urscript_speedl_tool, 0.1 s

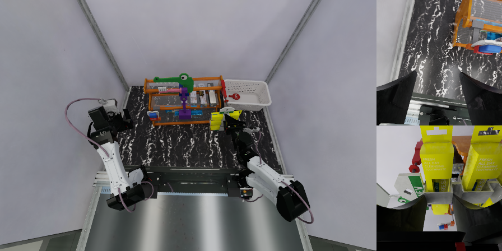R 211 729 456, -6 2 100, 2 100 -2, 47. L -349 680 400, -7 62 78, 98 -10 17, 84. Camera 975, -1 87 49, 100 1 0

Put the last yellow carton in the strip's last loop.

speedl(in_tool([0.000, 0.000, 0.000, 0.00, 0.00, 0.00]), a=5) # right
rq_move(253) # right
speedl(in_tool([0.005, -0.029, 0.013, 0.11, 0.07, 0.08]), a=5) # left
rq_move(0) # left
